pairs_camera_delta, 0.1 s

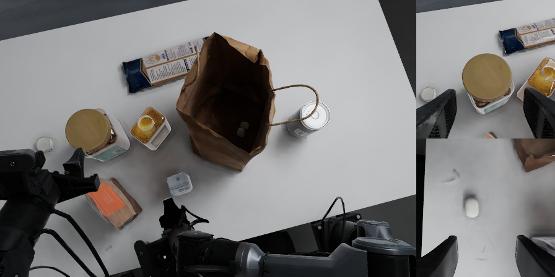R -77 211 668, -26 13 96, -33 -94 4, 49. L -253 32 498, -6 -55 83, 100 -6 4, 60. Camera 791, 2 -17 -99

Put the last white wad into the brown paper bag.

R: position x=-9 y=+19 z=+15 rotation rx=-2.6 ry=+5.1 rz=-3.3 grip=-1 | L: position x=+2 y=+0 z=-6 rotation rx=+1.6 ry=+0.5 rz=-0.1 grip=+1
